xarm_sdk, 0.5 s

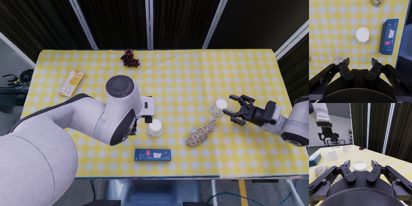R 513 -339 98, 49 86 -12, 87 -50 -1, 72. L 415 82 128, 4 0 -100, -100 -3 -4, 75. Camera 197 -3 835, 39 0 -92, 2 -100 1
right.set_servo_cartesian([513.3, -339.5, 98.3, -177.5, -82.8, 57.8])
right.set_gripper_position(721)
left.set_servo_cartesian([415.1, 82.5, 127.7, -177.7, -0.1, -88.1])
left.set_gripper_position(746)

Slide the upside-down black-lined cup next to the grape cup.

right.set_servo_cartesian([513.4, -339.3, 98.4, -177.6, -82.8, 57.9])
right.set_gripper_position(720)
left.set_servo_cartesian([543.9, 157.0, 107.8, -179.8, 0.2, -89.6])
left.set_gripper_position(749)
